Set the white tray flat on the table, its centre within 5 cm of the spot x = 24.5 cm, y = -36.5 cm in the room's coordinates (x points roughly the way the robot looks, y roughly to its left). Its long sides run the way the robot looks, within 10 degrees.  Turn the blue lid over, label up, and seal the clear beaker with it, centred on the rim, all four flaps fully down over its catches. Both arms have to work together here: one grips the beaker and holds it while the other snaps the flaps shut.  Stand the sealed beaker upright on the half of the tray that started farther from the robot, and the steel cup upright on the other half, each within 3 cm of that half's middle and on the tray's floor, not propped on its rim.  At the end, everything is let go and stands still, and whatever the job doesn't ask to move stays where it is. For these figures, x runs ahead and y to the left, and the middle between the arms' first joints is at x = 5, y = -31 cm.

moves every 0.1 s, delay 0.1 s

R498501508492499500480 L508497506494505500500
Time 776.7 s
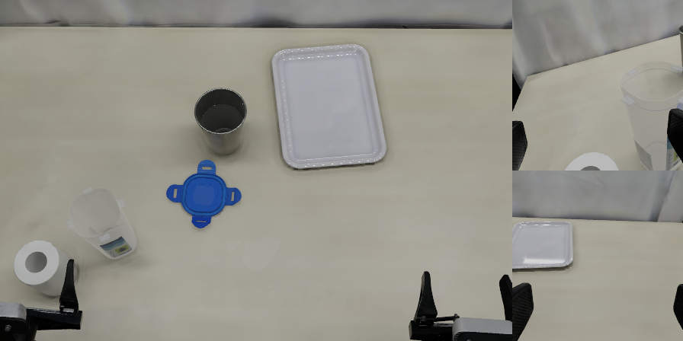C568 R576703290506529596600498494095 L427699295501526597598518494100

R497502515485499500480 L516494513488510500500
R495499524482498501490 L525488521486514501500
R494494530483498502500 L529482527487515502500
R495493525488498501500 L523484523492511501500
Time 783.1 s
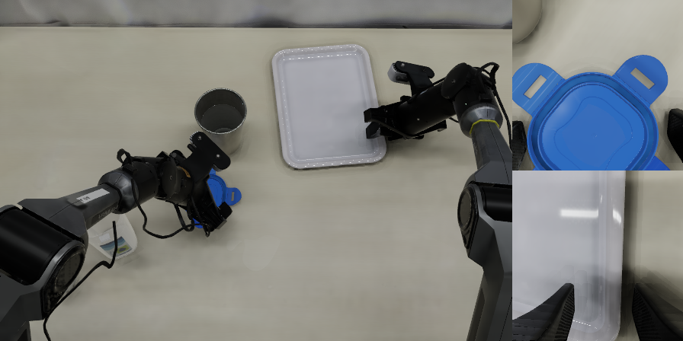C568 R561745365459591508591541505041 L482747337525594522567499426100

R498503499 L497502501
R498503499 L496502501
R498502499 L497501501
R499502499 L498501500
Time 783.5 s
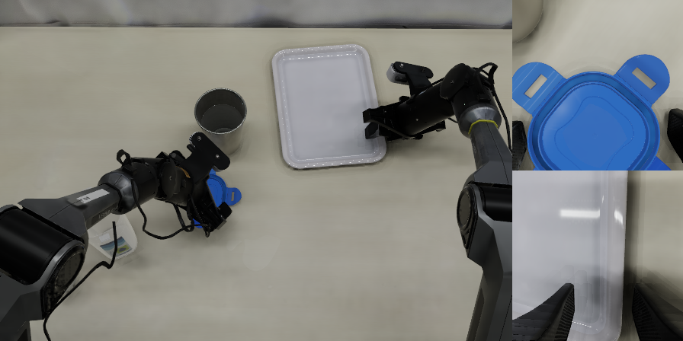C568 R560745365459591508591540506041 L482748337525594523567500426100

hold
hold
hold
hold
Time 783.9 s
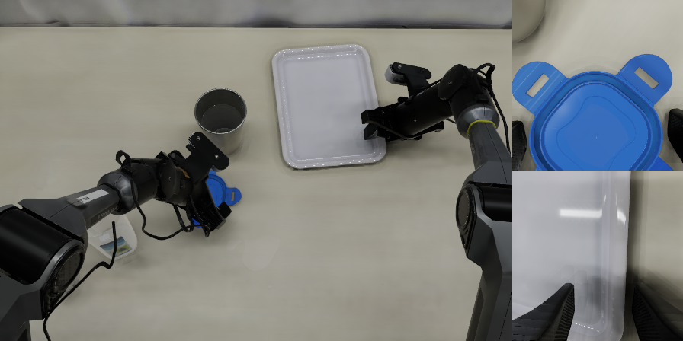C568 R560746365460591508591540506041 L482748337525594523567500426100

hold
hold
hold
R500501500500500500478 L500500500499499500461
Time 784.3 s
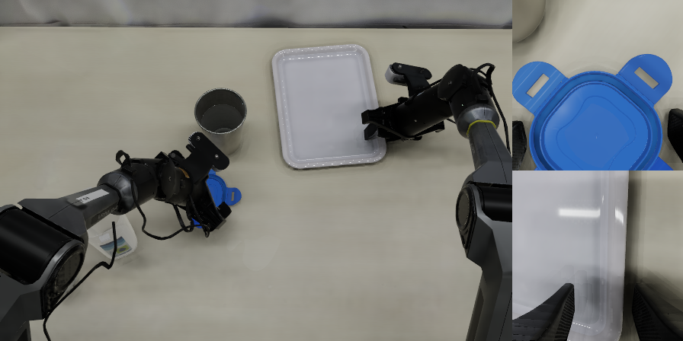C568 R560746365460591508592540506041 L482748337525594523567500426100

R500502500500500500478 L500500500499500500461
R499505500500500500488 L500500499499500500474
R499507500 L500500499500500501474
R499506500 L501500499500500500474
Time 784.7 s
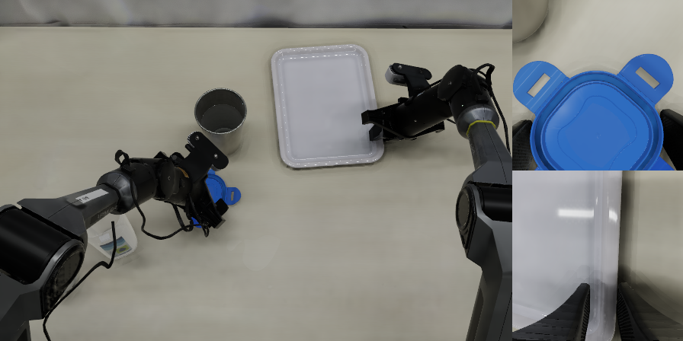C568 R560747365460591509592539505019 L482748337525594523568500427087

R499504500
R498502500
R499502500
R499502500
R498502500
R498502500
R499502500
R499502500
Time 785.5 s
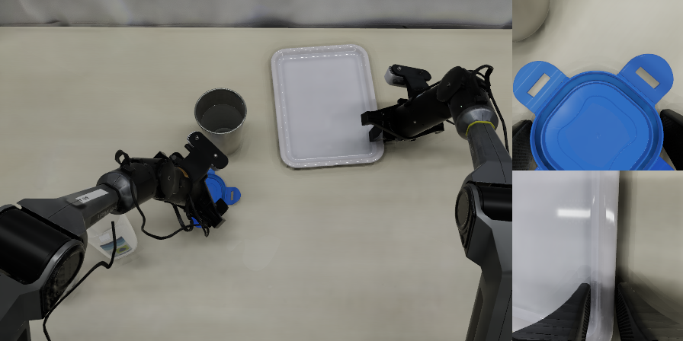C568 R560747365460591508592539506018 L482748337525594523568500427087

R499502500
R499502500
hold
hold
R499501500499501501482 L499486494
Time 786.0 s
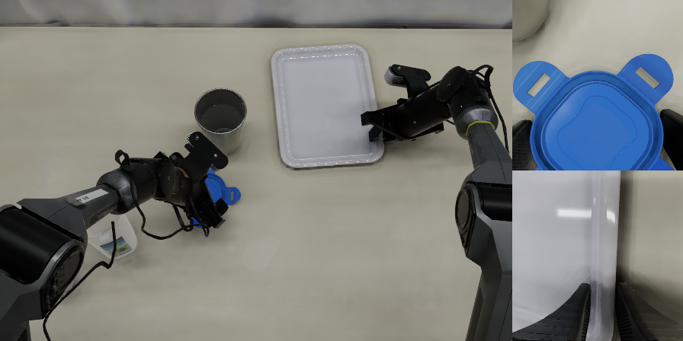C568 R560747365460591509592539506018 L482748337525594523568500427087

R499501500499500500482 L499472489
R500501499499500500487 L499461487502500499490
R500490488499500500487 L506454482509498496490
R500479477499501500487 L511453477515495492490
